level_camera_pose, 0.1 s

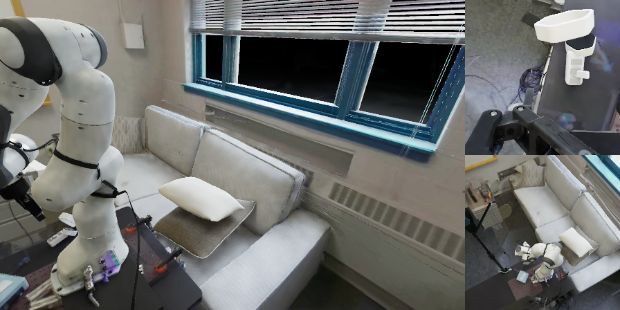R -688 592 643, 11 98 18, 85 1 -53, 84. Camera 1058, 2 44 90, 100 -5 0
R328648411511598518585501447084

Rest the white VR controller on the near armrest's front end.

R333657411510598518586501449077
